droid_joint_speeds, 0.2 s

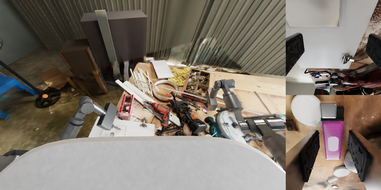R joints 144 -60 -114 -44 21 95 -83, 529 -633 22, -6 -27 -96, 97 -26 1, 33. L joints -96 -89 126 -120 -31 108 -132, 348 168 110, -7 -46 -88, 99 -15 -1, 72. Torso joints 428. Base. Camera 62 1 833, 61 -1 -79, -1 -100 0

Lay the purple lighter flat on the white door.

[-0.01, -0.01, -0.01, 0.08, 0.00, -0.08, -0.01, 1.00, 0.00, 0.00, 0.00, 0.00, 0.00, 0.00, 0.00, 0.23, 0.000, 0.000, 0.000, 0.00]
